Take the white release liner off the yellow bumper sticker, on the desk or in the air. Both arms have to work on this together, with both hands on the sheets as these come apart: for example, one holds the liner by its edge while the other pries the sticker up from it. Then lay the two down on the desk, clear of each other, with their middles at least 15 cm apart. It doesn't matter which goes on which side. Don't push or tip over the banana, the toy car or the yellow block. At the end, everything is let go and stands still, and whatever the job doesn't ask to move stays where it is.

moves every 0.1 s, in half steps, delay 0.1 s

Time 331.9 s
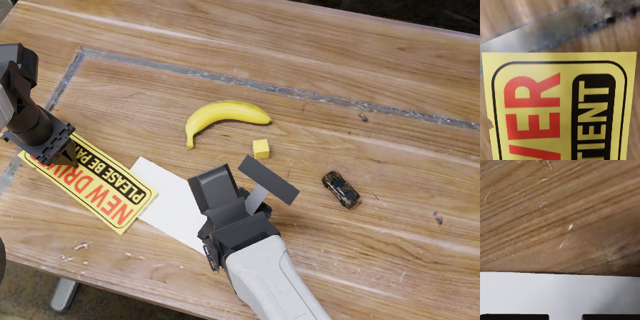C560 R490684326500583555582532452000 L421684359500599516558487581000

R578588414464500482500 L428566482489500511500
R578588414460500479500 L430566483488500513500
R587588410459500474500 L415568485489500516500
R582590413459502474500 L426568483489500518500
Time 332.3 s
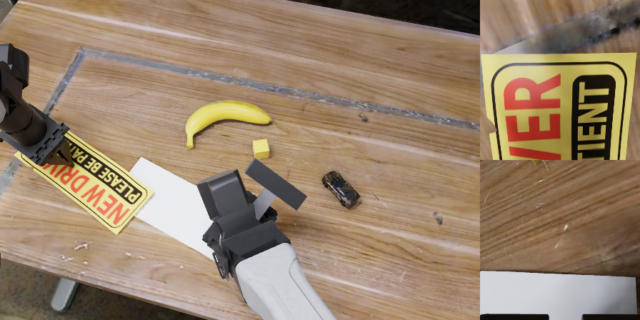C560 R491683325497582557581535453000 L418684360502598518558484580000

R578588414460502472500 L436568482489500518500
R587588412458502472500 L428568484488498520500
R582590413458502472500 L432568483488498520500
R582588413458502472500 L432568483488498520500
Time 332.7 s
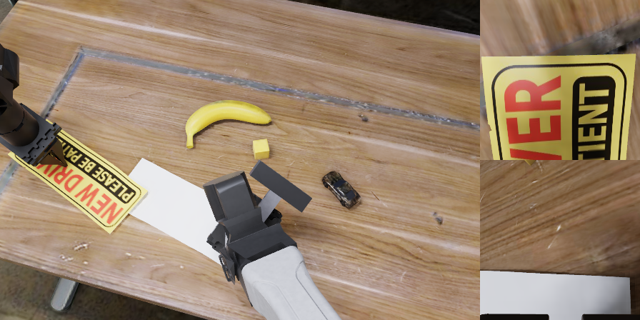C560 R492683324496582557581536454000 L416684360502598519558483580000

R578588416458504472500 L435568482486498519500
R589588411459504470500 L419568484488498520500
R589588411459504470500 L421568484488498520500
R587588412459504470500 L426568483488496520500
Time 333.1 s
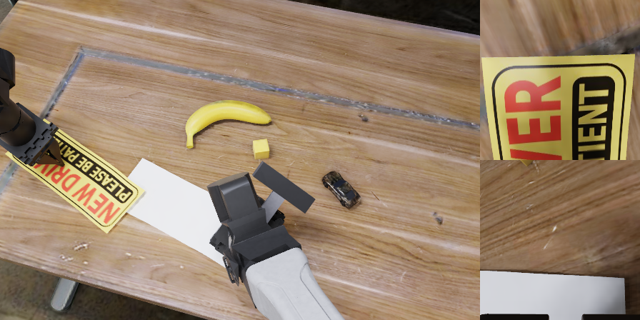C560 R494683324496582557581536454000 L414684360502598520558483579000

R579588416458504472500 L436568482486496519500
R585590412459504470500 L432570483486496519500
R585590412458504472500 L435570482486496519500
R583590411458504472500 L438570483486498519500
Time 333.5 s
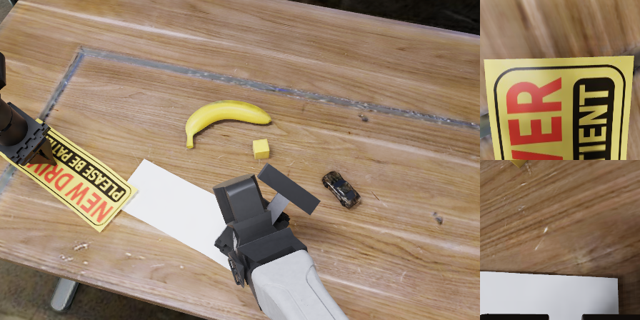C560 R495683323496582556581535454000 L410684361501598521558483579000

R579588416458504472500 L443570482487496517500
R576588415459504470500 L447570481485496517500
R585588412457504469500 L436570482487496517500
R585588412459504470500 L439570481487496517500
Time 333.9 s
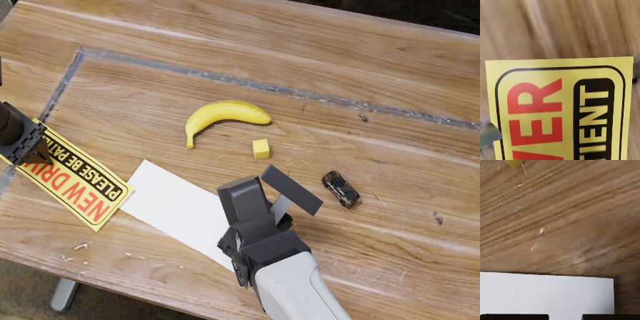C560 R496684323496583556581535454000 L409684361500598522558483579000

R583588411459506470500 L441570481485496517500
R580588414458506472500 L445570481485496517500
R584588414459506470500 L437570480485496517500
R582588413459506470500 L441570479485496517500
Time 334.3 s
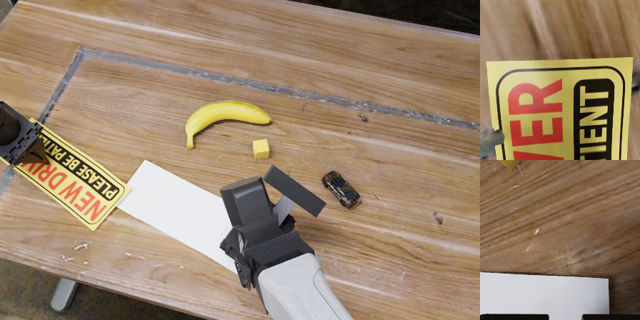C560 R497684322496583556581535454000 L407684361499597522558482579000

R582588413458504472500 L445570481485496517500
R578588414458504472500 L452570480486496515500
R578588416458504472500 L454570479484496514500
R576588415458504472500 L456570479484496514500
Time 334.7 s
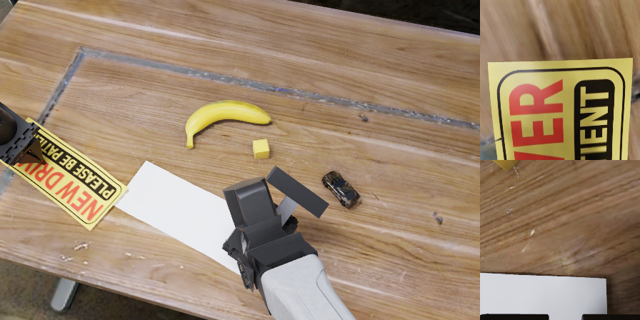C560 R498684322497583556581535453000 L405684361498597523558483579000

R576588413458506472500 L456570479484496514500
R576588413458506472500 L458568480484498514500
R576590413456506471500 L458568480484498514500
R581588412456506471500 L452568480486496515500
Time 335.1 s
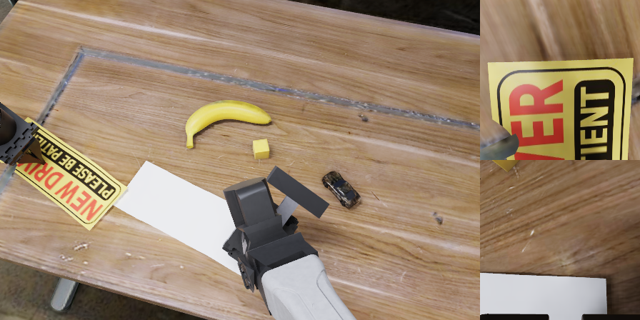C560 R498684322497583556581535454000 L405684361498597523558483579000

R581588412458506472500 L452568480486496515500
R580588414458506472500 L452568478486496515500
R580588414458506472500 L454568479486496515500
R578588414458504472500 L454570479486496515500
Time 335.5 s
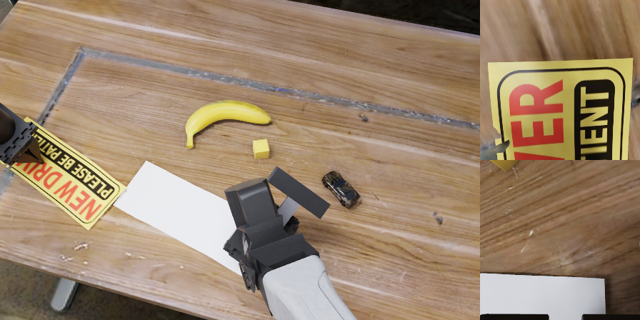C560 R499684321496583556581535454000 L404684361498597523559483579000

R578588414459504470500 L456568477486496515500
R578588414459506470500 L458570478484496514500
R578588416457506469500 L456568477484496514500
R578588416457506469500 L456568477484496514500
